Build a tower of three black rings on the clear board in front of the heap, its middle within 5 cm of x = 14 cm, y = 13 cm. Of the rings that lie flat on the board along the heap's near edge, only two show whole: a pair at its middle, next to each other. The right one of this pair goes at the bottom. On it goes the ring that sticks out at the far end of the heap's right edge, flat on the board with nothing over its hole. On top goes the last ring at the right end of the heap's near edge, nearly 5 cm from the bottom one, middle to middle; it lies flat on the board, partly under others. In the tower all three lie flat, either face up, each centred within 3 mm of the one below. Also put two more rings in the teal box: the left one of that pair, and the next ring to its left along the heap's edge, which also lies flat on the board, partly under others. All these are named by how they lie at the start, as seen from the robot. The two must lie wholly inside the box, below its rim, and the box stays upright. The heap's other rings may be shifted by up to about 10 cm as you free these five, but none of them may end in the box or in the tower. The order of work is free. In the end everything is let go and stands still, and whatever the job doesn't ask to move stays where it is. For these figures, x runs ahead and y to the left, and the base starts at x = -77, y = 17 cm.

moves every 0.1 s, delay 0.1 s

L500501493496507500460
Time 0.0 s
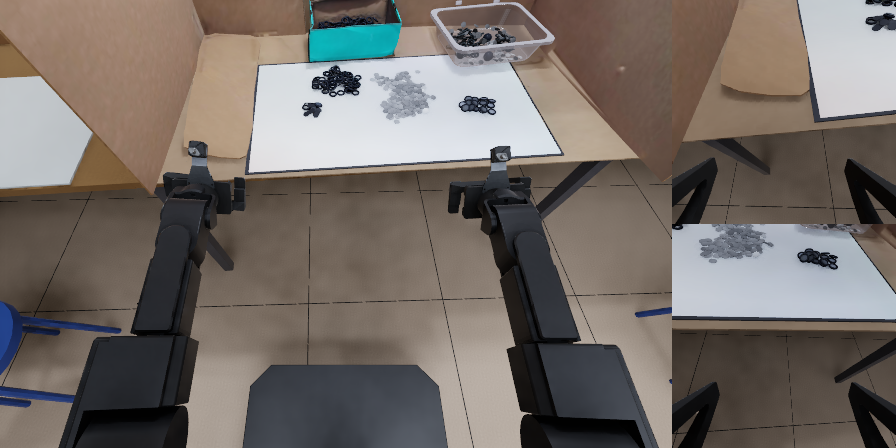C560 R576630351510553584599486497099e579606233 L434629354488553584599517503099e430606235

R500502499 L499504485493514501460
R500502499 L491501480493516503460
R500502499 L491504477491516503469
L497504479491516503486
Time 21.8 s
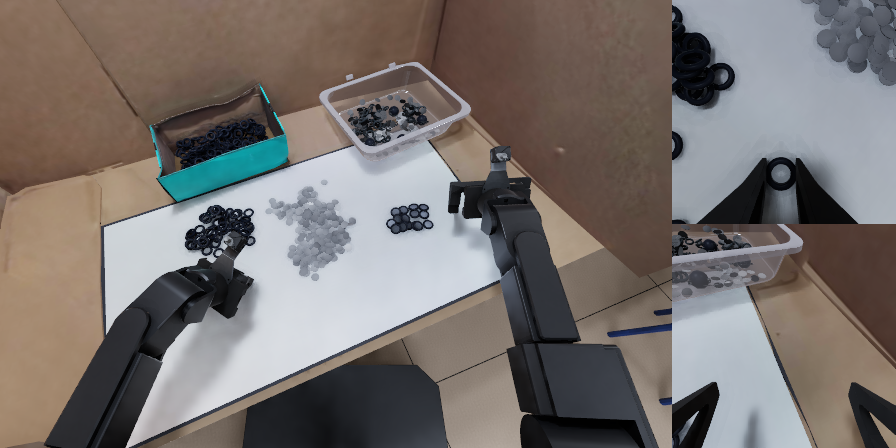C560 R574633350510553584599486497099e577610232 L452650302527584546585501447021e412601207

hold
L500500500500500500512
L500500500500500500512
L500500501500500500508
hold
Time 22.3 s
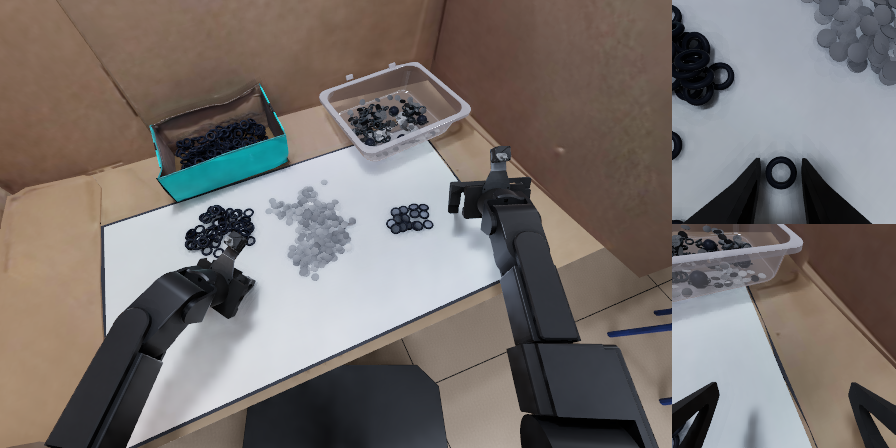C560 R574633350510553584599486497099e577610232 L452650302527584546585501447031e412601207

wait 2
L500496500
L500492500
L501481501
L502472502
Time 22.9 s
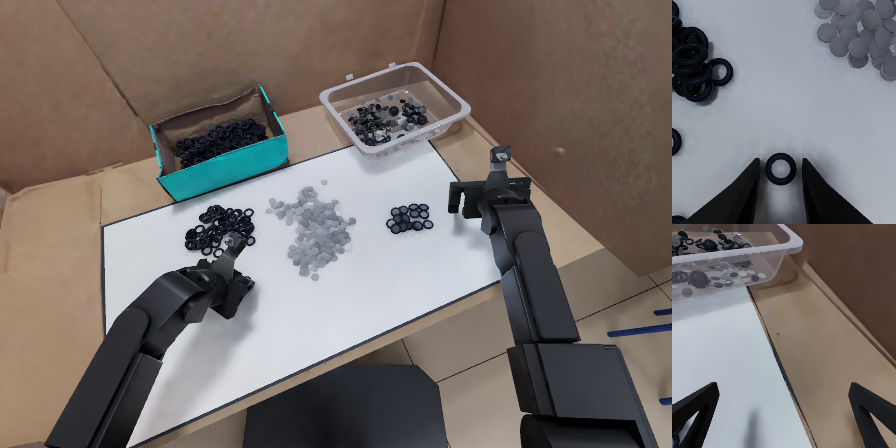C560 R574633350510553584599486497099e577610232 L452649301526586543585501447032e412601207

L500474519504498498500
L495483534505495499500
L495491535503495499500
L497493537503495498500
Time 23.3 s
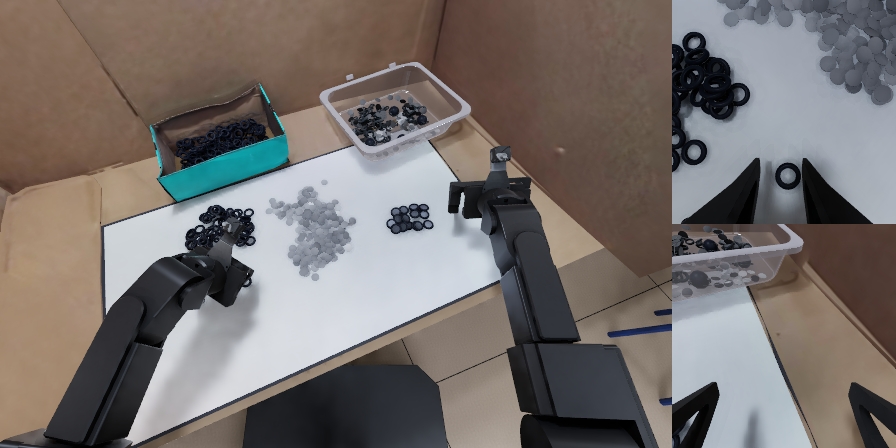C560 R574633350510553584599486497099e577610232 L452642309525584548587502450032e414603212

L495497536502494498500
L496497531502495499500
L496495533502495499500
L495497535502494499500
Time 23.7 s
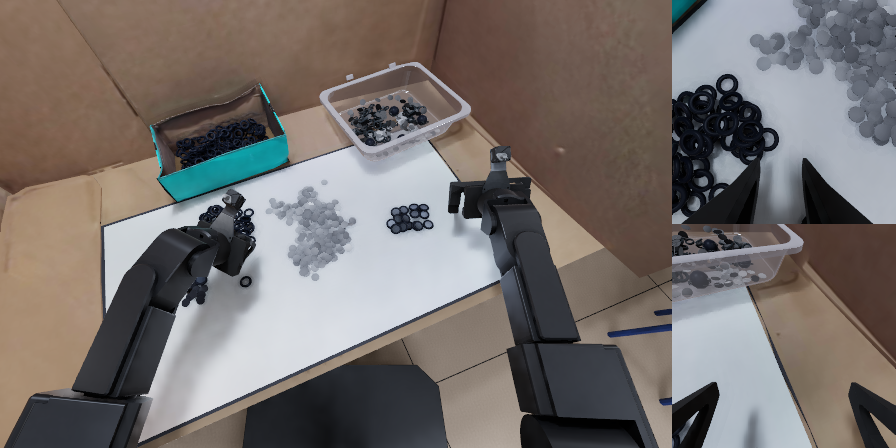C560 R574633350510553584599486497099e577610232 L452642319524583550589501455032e416605221

L496497532502495499500
L496497532502495499500
L495500530502495499500
L496500531502495499500
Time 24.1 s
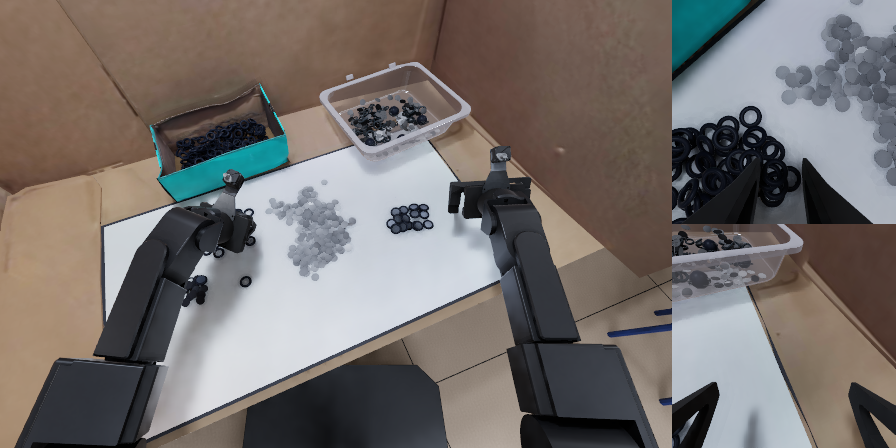C560 R574633350510553584599486497099e577610232 L450642331522582553592501462032e419606229

L497498520501497500500
L498501515501498500500
L498502515501497500500
L499502516501497499500
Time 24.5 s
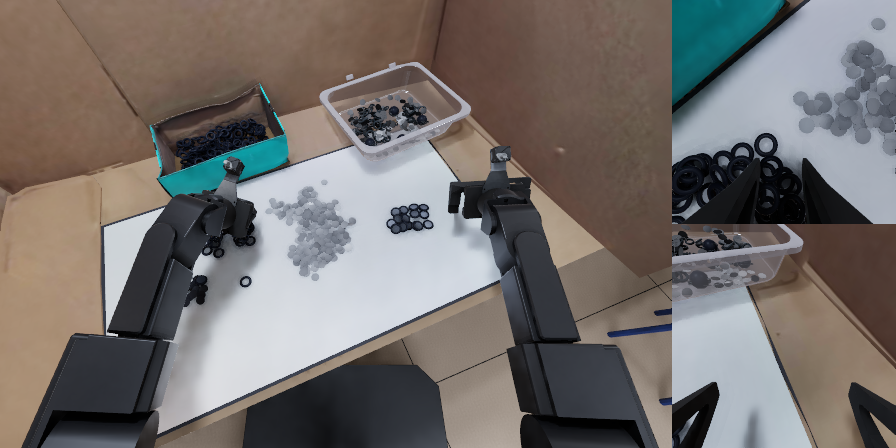C560 R574633350510553584599486497099e577610232 L449642338519581555594501466032e421606235

L500500515
L498500511
L498500510501498500500
L498499511
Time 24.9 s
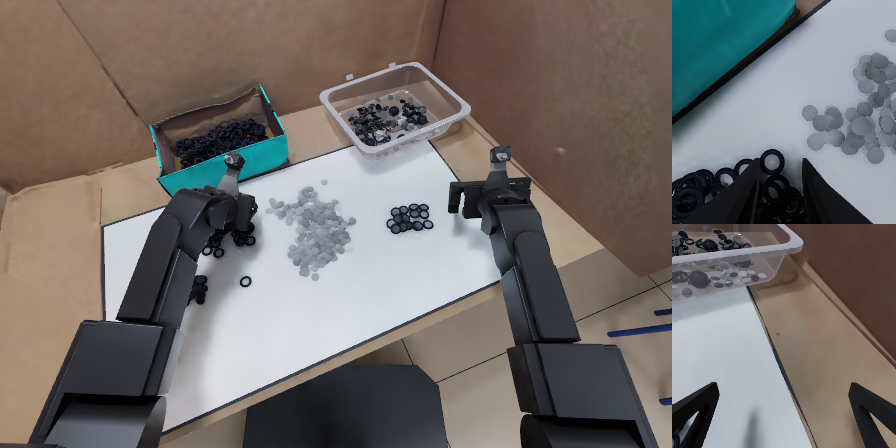C560 R574633350510553584599486497099e577610232 L449643343518580557595501469032e422606239

L500499511
L499499511501499500500
L499498508
L500498505
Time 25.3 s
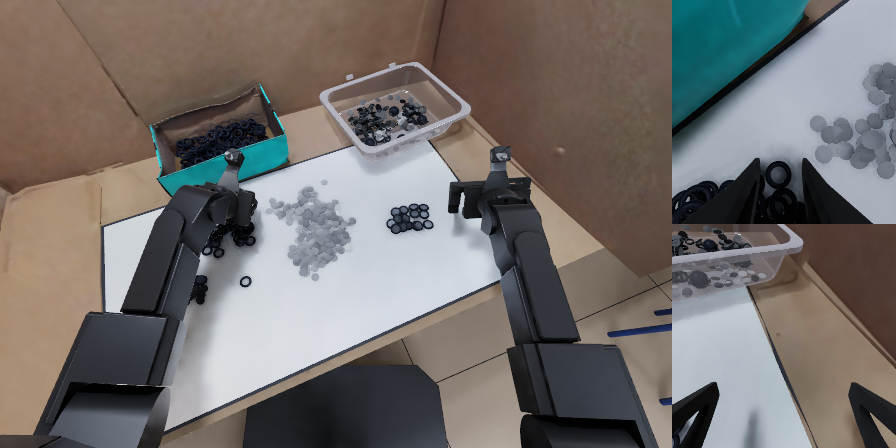C560 R574633350510553584599486497099e577610232 L448644345518580557595501470032e423606241

L500497504
L500497504
L500496504
L500496504
L500497503
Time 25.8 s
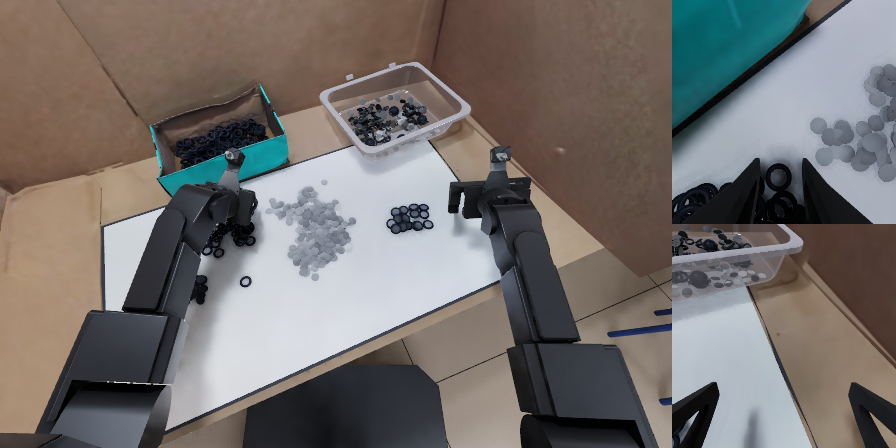C560 R574633350510553584599486497099e577610232 L448644346518580557595501470032e423606241

hold
hold
hold
L499508499
L498514498
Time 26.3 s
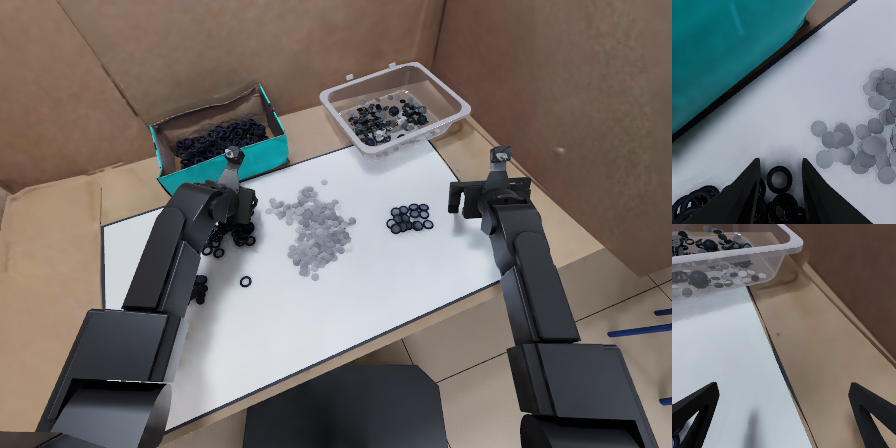C560 R574633350510553584599486497099e577610232 L448643346518579558595501470032e423606242

L497518495
L499516495
L501515495
L501511495
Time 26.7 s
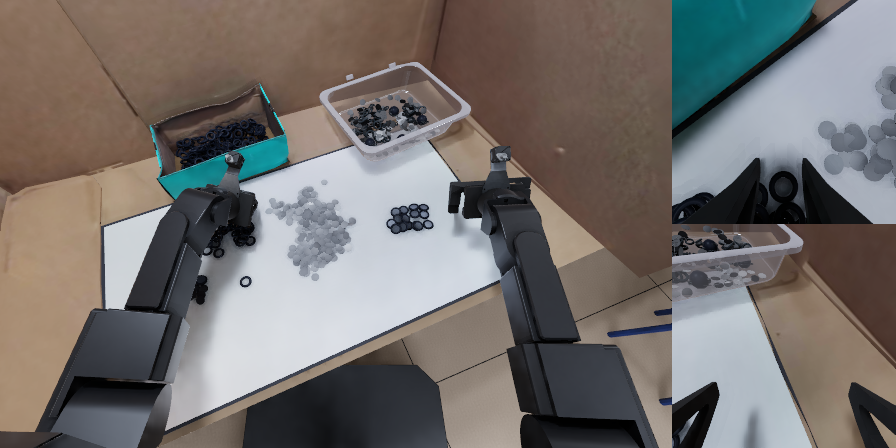C560 R574633350510553584599486497099e577610232 L448647347517579559596501471032e423606242

L499508493
L498504492
L496502491
L495503491
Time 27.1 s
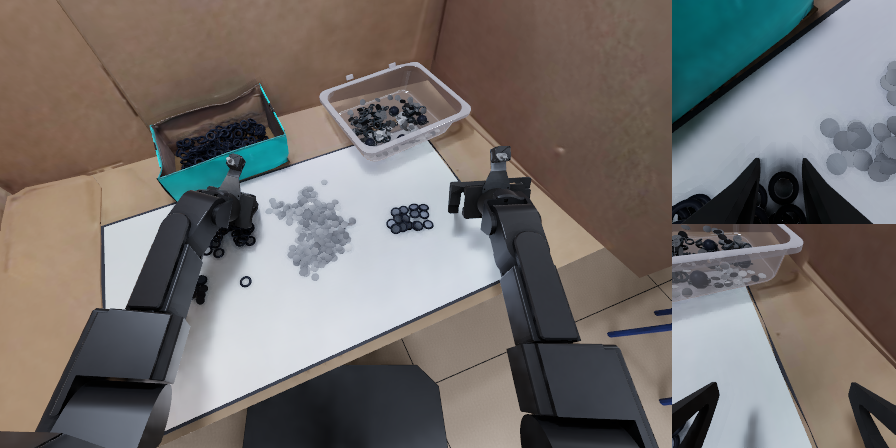C560 R574633350510553584599486497099e577610232 L448649346517579559596501470032e423606241

L496503490
L495503491
L495502493
L495503494
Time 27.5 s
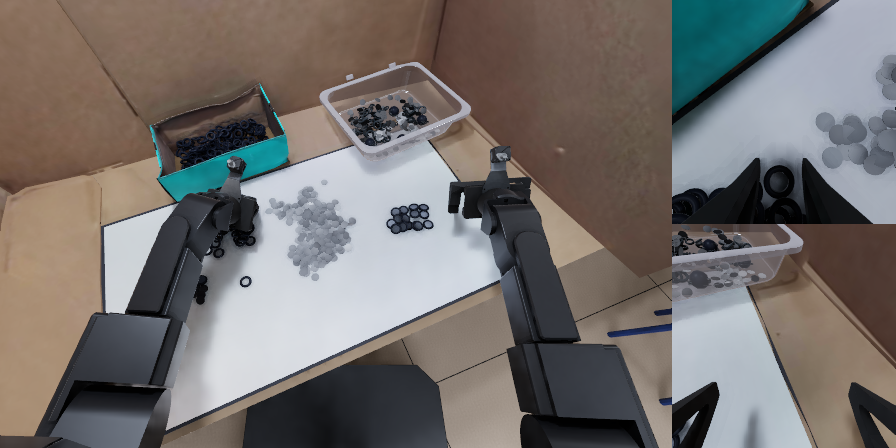C560 R574633350510553584599486497099e577610232 L448649345518579558595501470032e423606240

L495503494
L495503494
L495503494
L495502496
L497501498
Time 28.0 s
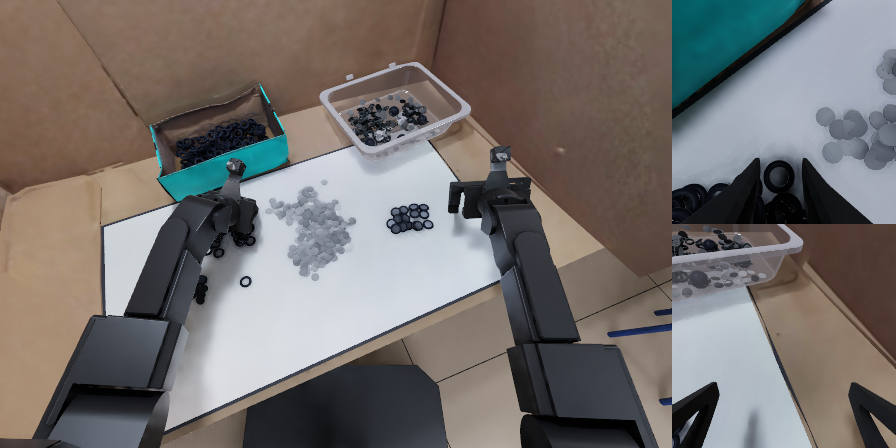C560 R574633350510553584599486497099e577610232 L448649344518579558595501470032e423606240

L497501498
L498502498
L498502499
L499502499
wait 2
L499502499
L499502499
hold
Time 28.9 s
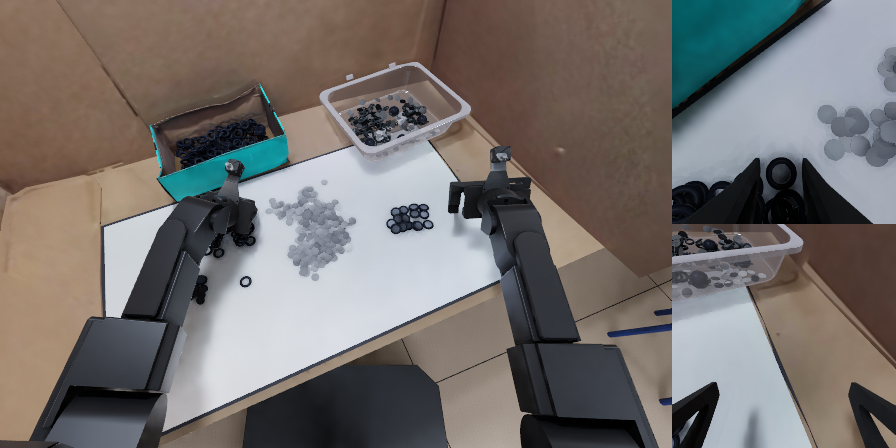C560 R574633350510553584599486497099e577610232 L447649344518579558595501470032e422606239

hold
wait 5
L499502499500499500486
L500502500500500500486
L502501501499500500493
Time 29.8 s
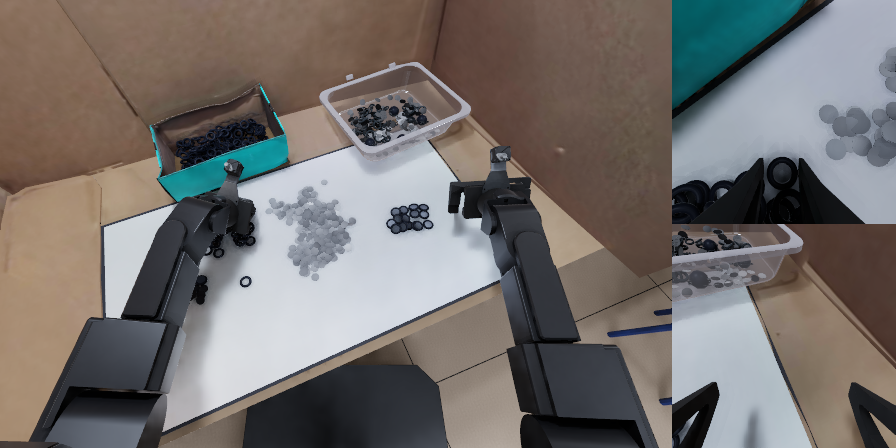C560 R574633350510553584599486497099e577610232 L447649344518579559595501470024e422606239

L502500503
L503498505
L504496506
L504484506501500500506
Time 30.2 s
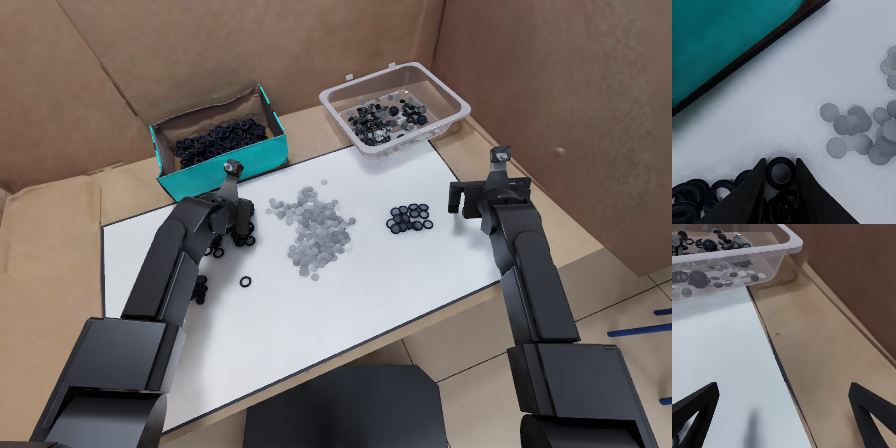C560 R574633350510553584599486497099e577610232 L447650343517580558595501470023e422606239

L504472506
L505473508503501499500
L504480510505501498500
L503489508503500499500
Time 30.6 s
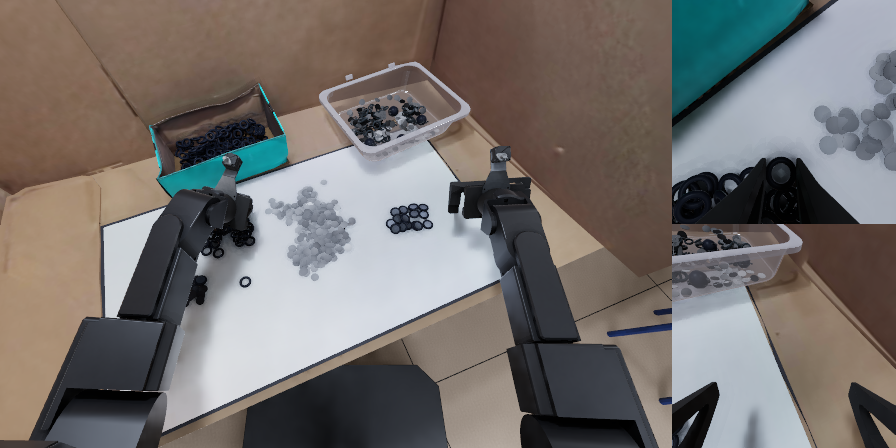C560 R574633350510553584599486497099e577610232 L447645343517581556595501470023e422606239

L501491507
L502491507
L502492507
L502494505
L502494504
L502495504
L502496504
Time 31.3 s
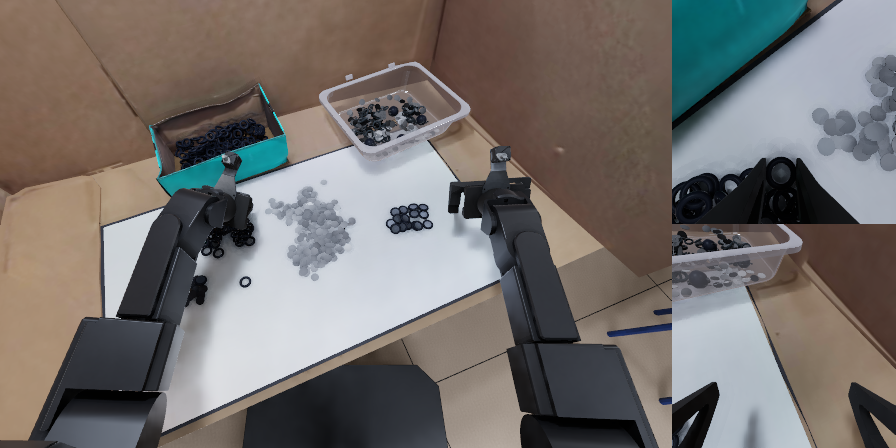C560 R574633350510553584599486497099e577610232 L447644344517580557595501470023e422606239

L502498502
hold
hold
hold
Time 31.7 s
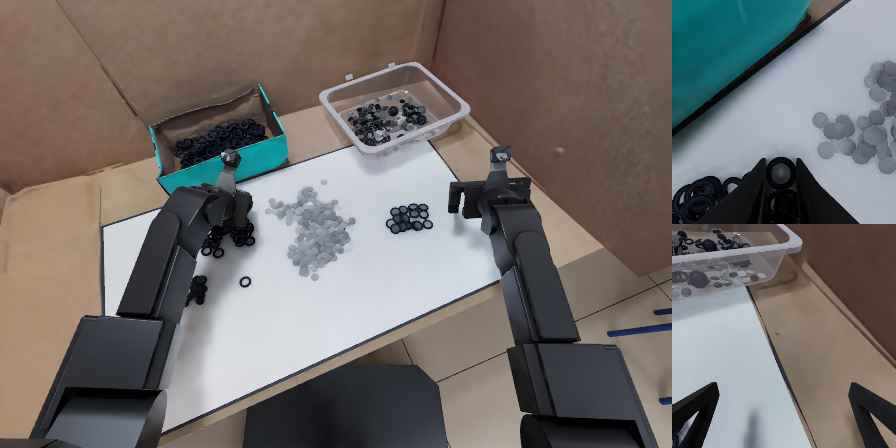C560 R574633350510553584599486497099e577610232 L447643344517580558595501470023e423607238

hold
L501500485500494500500
L502499470500488500500
L509502463500490499500
L513507459498490498500
L506501463499487499500
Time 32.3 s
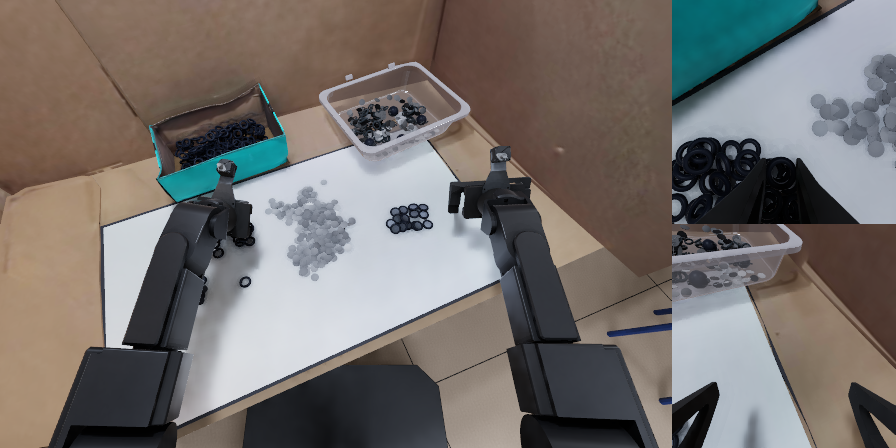C560 R574633350510553584599486497099e577610232 L447642336508580560599502484023e427609230

L507498468501489498500
L509503465500489499500
L505503462499487500500
L508503465499490498500
